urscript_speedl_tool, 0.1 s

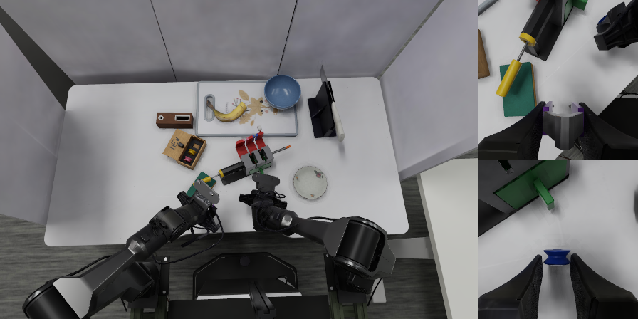R 80 956 178, 6 90 42, 99 1 -17, 27. L -87 873 128, 30 90 32, 73 -1 -68, 32. Camera 998, 0 95 30, 100 0 0

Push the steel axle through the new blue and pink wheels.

speedl(in_tool([0.000, 0.000, 0.000, 0.00, 0.00, 0.00]), a=5) # right
rq_move(196) # right
speedl(in_tool([0.000, 0.000, 0.000, 0.00, 0.00, 0.00]), a=5) # left
rq_move(176) # left
